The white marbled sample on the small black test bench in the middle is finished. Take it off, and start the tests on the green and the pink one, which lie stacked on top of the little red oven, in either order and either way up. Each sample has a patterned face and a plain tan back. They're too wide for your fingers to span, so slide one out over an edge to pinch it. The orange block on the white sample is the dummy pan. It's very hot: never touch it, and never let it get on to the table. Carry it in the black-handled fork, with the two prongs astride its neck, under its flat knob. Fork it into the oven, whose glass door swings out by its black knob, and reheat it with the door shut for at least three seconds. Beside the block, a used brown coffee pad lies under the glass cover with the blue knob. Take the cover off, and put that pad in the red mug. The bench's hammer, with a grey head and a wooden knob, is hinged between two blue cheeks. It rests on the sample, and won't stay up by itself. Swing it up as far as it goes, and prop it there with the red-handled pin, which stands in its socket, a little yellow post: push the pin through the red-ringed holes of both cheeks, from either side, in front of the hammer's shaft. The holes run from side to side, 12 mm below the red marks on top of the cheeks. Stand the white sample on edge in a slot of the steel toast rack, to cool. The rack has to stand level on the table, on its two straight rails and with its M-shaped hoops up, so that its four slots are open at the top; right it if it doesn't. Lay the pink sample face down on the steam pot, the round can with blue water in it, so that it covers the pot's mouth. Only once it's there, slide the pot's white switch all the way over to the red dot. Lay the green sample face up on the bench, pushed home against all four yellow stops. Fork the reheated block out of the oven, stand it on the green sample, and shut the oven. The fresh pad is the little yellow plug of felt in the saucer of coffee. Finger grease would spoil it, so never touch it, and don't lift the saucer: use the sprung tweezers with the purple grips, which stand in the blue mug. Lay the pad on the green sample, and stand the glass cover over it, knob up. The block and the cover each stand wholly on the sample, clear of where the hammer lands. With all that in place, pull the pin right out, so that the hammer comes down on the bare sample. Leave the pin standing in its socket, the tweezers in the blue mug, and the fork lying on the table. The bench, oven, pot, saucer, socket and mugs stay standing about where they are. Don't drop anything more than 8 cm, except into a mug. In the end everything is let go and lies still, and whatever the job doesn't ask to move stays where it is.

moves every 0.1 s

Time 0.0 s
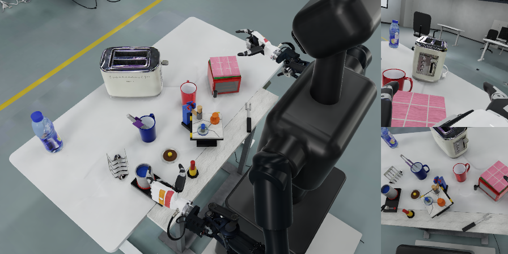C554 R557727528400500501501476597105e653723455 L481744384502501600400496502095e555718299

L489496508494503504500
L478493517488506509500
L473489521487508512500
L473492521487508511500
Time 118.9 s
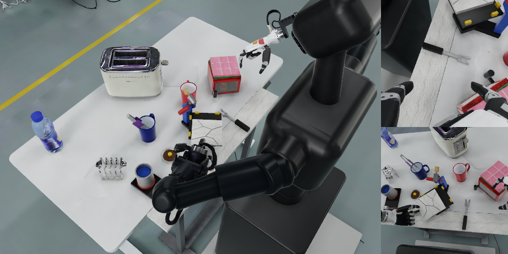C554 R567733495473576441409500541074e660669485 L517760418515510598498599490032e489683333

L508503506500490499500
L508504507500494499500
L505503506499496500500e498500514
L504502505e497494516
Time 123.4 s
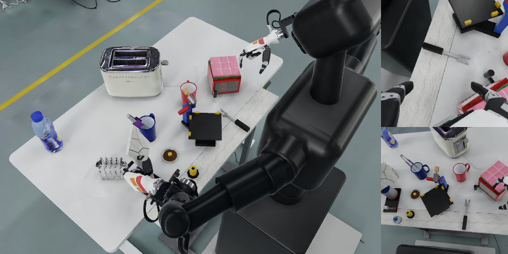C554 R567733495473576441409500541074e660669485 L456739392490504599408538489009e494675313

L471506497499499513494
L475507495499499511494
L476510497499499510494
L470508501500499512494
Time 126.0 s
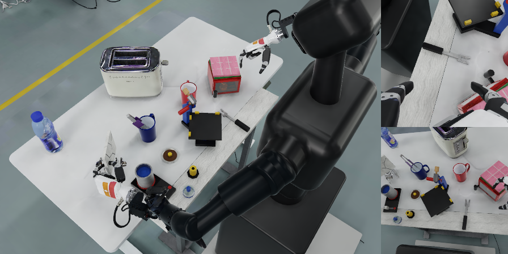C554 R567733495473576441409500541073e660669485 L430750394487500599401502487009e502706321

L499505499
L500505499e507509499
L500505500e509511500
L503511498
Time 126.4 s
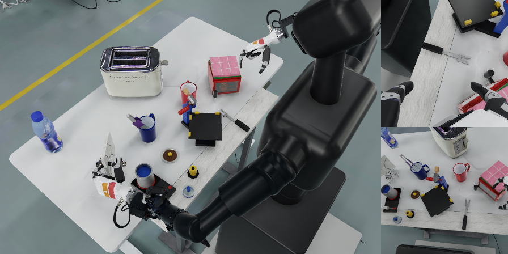C554 R567733495473576441409500541073e660669485 L430751393486500599401502486009e504709321

L502510499
L501508500
L500500500500500500494
L500500500
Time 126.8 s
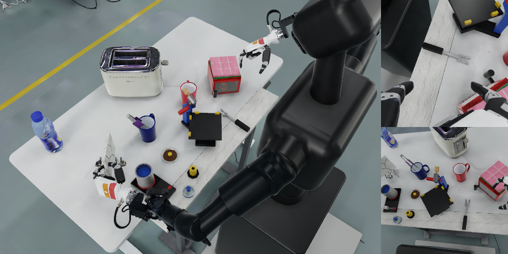C554 R567733495473576441409500541073e660669485 L430751394486500599401501486009e504710322

hold
hold
hold
L502499500500498500494
L504497501500496500494
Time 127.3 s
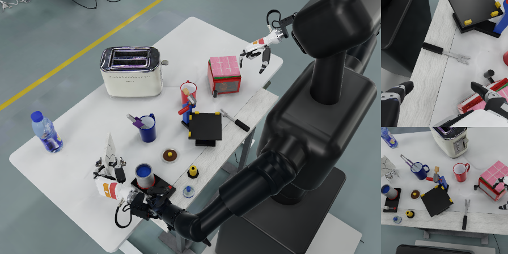C554 R567733495473576441409500541073e660669485 L430751394484500599401501484009e504710322

L503497501
L501498500
Le503503499
hold
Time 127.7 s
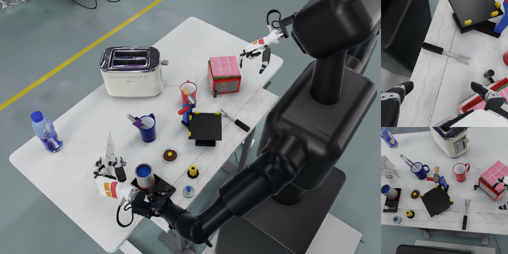C554 R567733495473576441409500541073e660669485 L430750394482500598402501482009e505710321

L502502500
L502501501
hold
hold
L500501502
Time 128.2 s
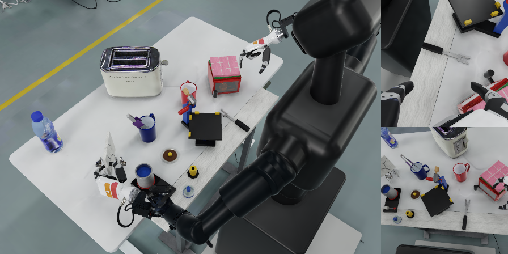C554 R567733495473576441409500541073e660669485 L430751394482500598402501482009e505710321

L500502502
L500503502
L500503502
L500504501e508510502
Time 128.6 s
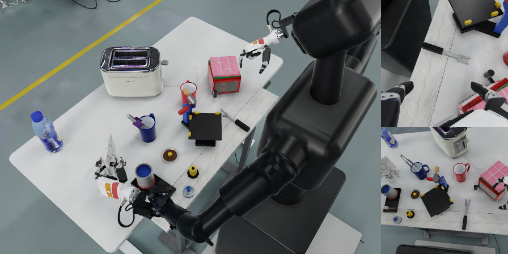C554 R567733495473576441409500541073e660669485 L430752394483500598402501483009e506712322

L500505501e510512503
L503512499
L500500500500500500494
L500500500
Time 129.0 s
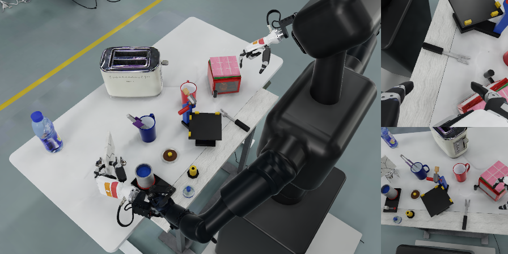C554 R567733495473576441409500541073e660669485 L430752395483498598402500483009e508714322

hold
hold
hold
L500499499
L500497499
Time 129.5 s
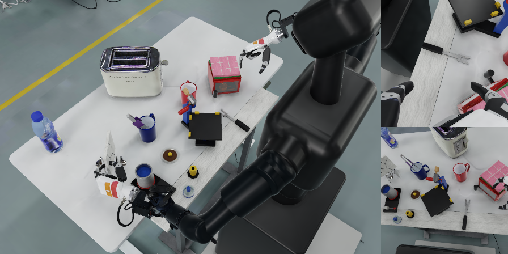C554 R567733495473576441409500541073e660669485 L430751395483499598402500483009e508714322

L501496499
L502495498
L501497498e506504497
L499498498e506505499
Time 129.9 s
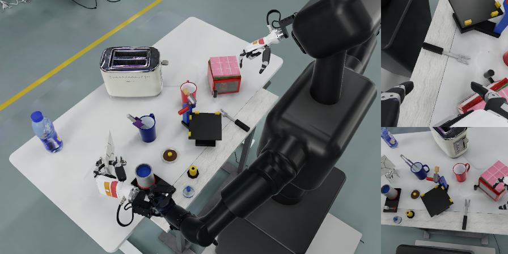C554 R567733495473576441409500541073e660669485 L430750394482499598402499482009e509714320

L502503500
L502501501
hold
hold
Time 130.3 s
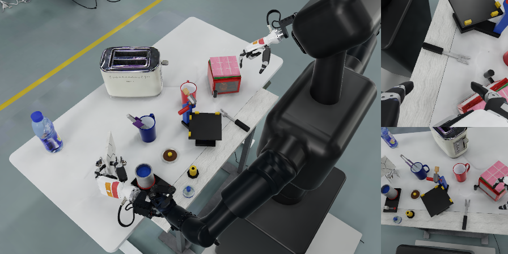C554 R567733495473576441409500541073e660669485 L431751394482500598402500482009e510715320

Le511511502
Le522521504
L505508501e527525509
L507511502e523521511
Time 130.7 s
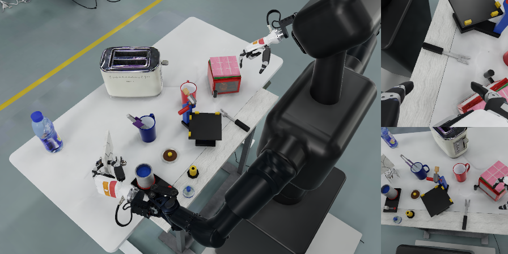C554 R567733495473576441409500541073e660669485 L430749394482499598402498482009e516721322

L506509502
L504505502
hold
hold
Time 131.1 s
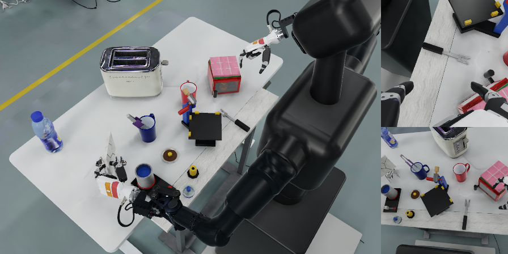C554 R567733495473576441409500541073e660669485 L431750394482499598402500482009e519723323

hold
L501501501
hold
L501503500
L500504500
L500504500
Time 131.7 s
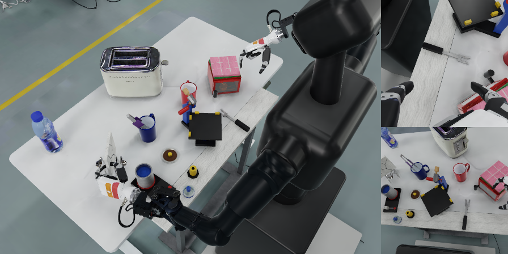C554 R567733495473576441409500541073e660669485 L431752394482499598402500482009e519724324

L500503501
L500505501
L500506501
L500506501
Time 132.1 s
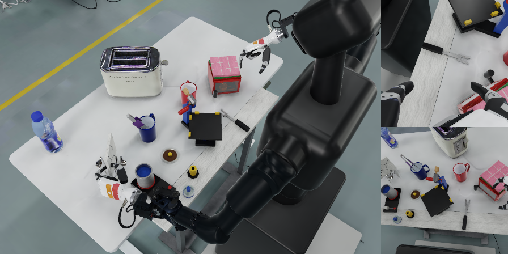C554 R567733495473576441409500541073e660669485 L431754394482499598402500482009e519724325

L500505501
L500506501
L500506501
L500506501
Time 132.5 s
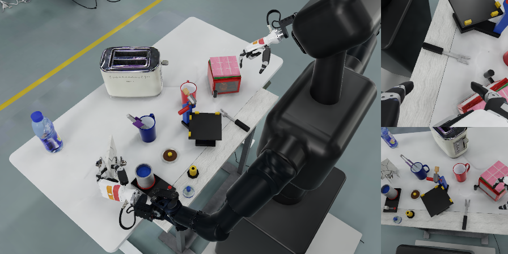C554 R567733495473576441409500541073e660669485 L431756394482499598402500482009e519725327

L500505501
L500506501
L500506502
L500506502
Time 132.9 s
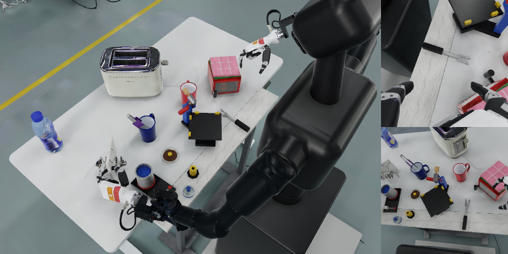C554 R567733495473576441409500541073e660669485 L431759394482499598402500482009e519725329

L500505501
L500506501
L500506501
L501506502
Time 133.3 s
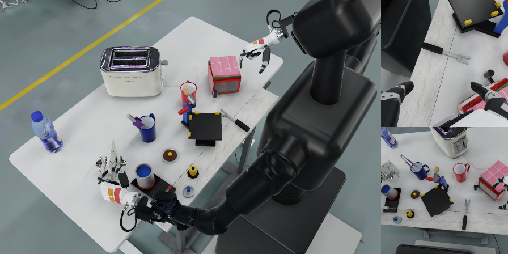C554 R567733495473576441409500541073e660669485 L431761394482499598402500482009e519725331

L500504502
L500503501
L500502501
L500503501e502503508
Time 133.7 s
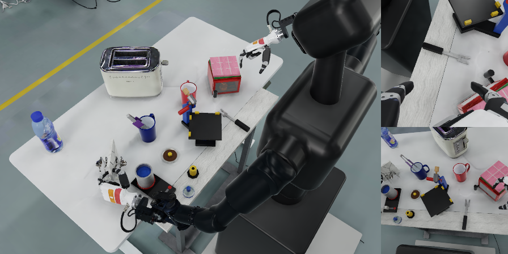C554 R567733495473576441409500541073e660669485 L431763394482499598402500482009e519725333

L500501501e503503507
L502502502
L501501501
hold
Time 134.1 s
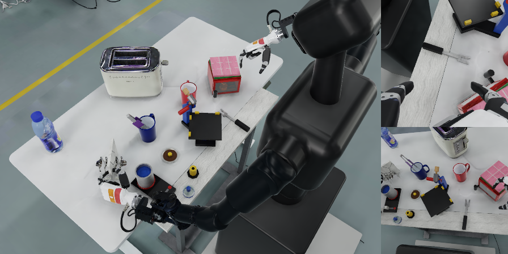C554 R567733495473576441409500541073e660669485 L431763394482499598402500482009e519726334

hold
L501501500501500500528
L500501500501500500528
L500501501500500500517
L500499501500500500505
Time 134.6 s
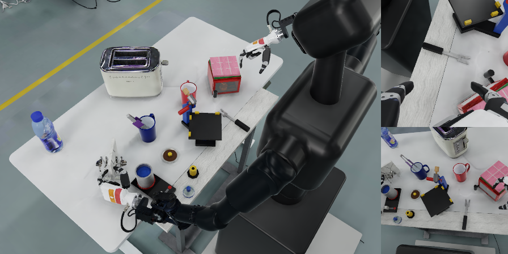C554 R567733495473576441409500541073e660669485 L431763394483498598402500483027e519726334

L500500500
hold
hold
hold
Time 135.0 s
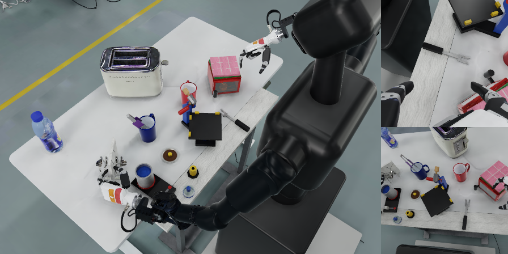C554 R567733495473576441409500541073e660670486 L431763394483499598402500483027e519726334

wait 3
R488504507500502498500 L500500494
R475508514501505495500 L501500488
R466506516502506495500 L501500483
R477501509501503498500 L501500488
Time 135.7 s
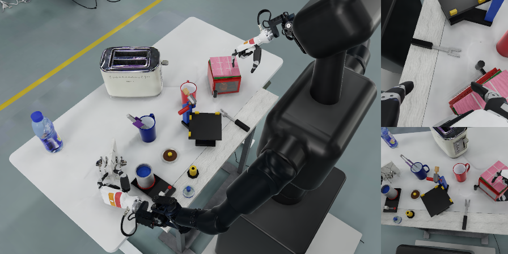C554 R558737500475579444412505547073e653678489 L432763390483498598402500483027e520726331

R478501509501503498500 L501497489
R473506515501505495500 L501494487
R466506515501505496500 L501494483
R477502510501503498500 L501497488
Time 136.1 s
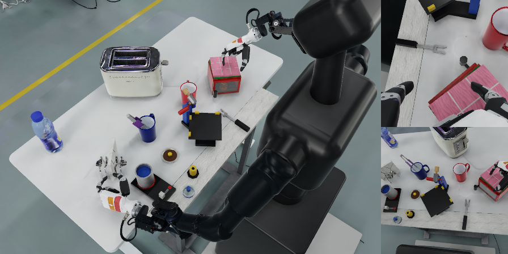C554 R548740505476581446416510553073e642684492 L432761386483498598402500483027e522726326

R478502510501503497500 L501491492
R475505514502505495500 L501484493
R473504511501504496500 L500483492
R479503510501503497500 L501488493e507500490
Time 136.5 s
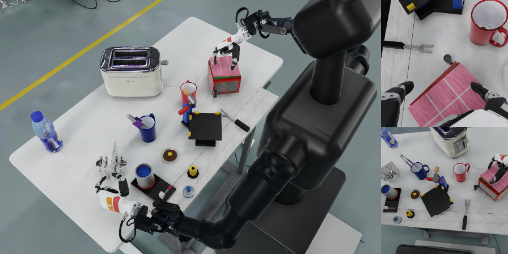C554 R540742510478583449420515558073e631687493 L432755383483498598402500483027e523725321

R487501507 L500493496e506501496
R490503504501501499500 L502499500
R491506504501502499500 L502501501
R492506503
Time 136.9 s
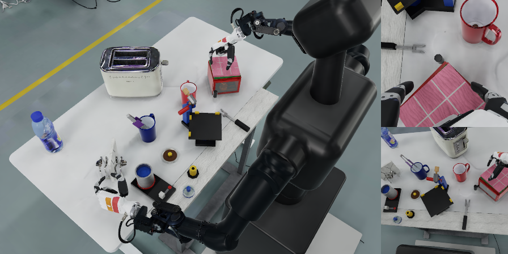C554 R536744512479584450422516560073e626688493 L432754382482498598402500482027e524725320

R494505504500501499500
R494504503
R494503502501501499500
R495502502
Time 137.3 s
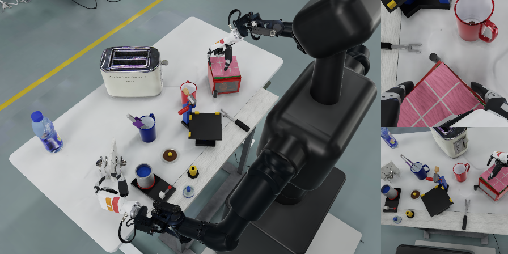C554 R534747513480585451423517561073e623689493 L432754382483498598402500483027e525725320

R494502502
R495502502
R496501501
R498499501
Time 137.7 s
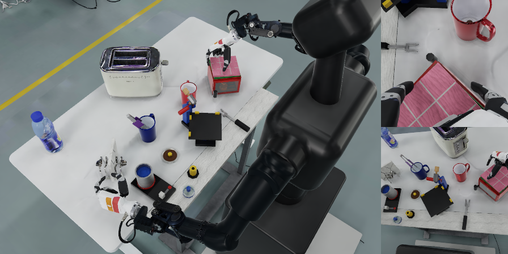C554 R533748514480585451423517562073e621689493 L432754382483498598402500483027e525725320

R498498501
R499498500
R499498500
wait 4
R500506501
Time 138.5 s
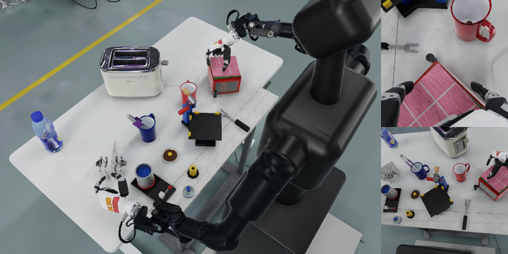C554 R533748514479585451423516562073e621690493 L432754382483498598402500483027e525725320

R502514501
R508512500
R513506500
R515501501
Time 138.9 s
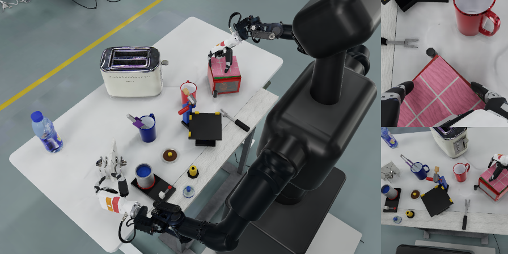C554 R536751515479585452423516562073e624690493 L432754382483498598402500483027e525725320

R515501500
R514501501
R511502500
R509501500
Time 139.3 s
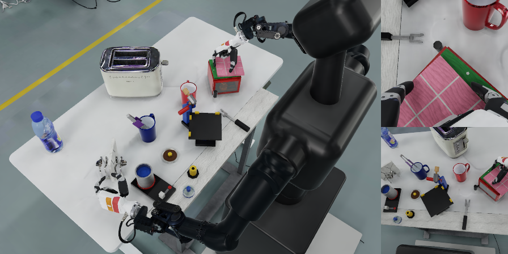C554 R541751515479585452423516562073e628689493 L432754382483498598402500483027e525725320

R506501499
R506501500
R507501500
R508501500
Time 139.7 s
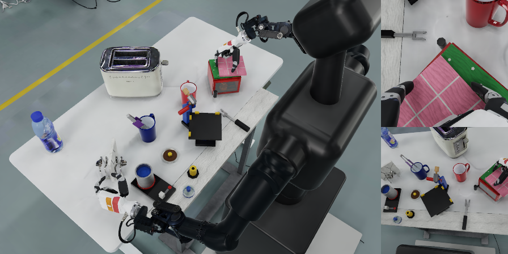C554 R543751515479585452423516562073e631689493 L432754382483498598402500483027e525725320

R507501499
R504502499
R502501499
hold
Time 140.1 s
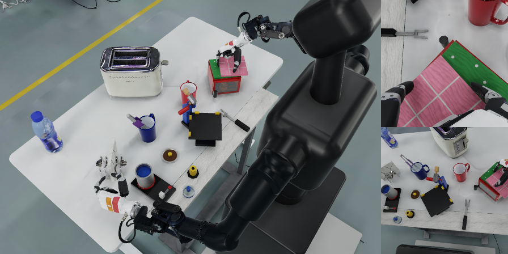C554 R544751515479585452423516562073e632688493 L432754382483498598402500483027e525725320

hold
R497488499499501499500
R494474499
R497468501495506502500
R504472501491512503500
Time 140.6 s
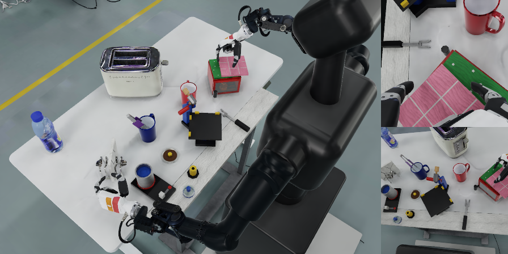C554 R544741515475582448428520566073e633686493 L432754382483498598402500483027e525725320

R510483502489514502494
R510490502489514502494
R510494503489514502493
R510495502488514502495e512488500
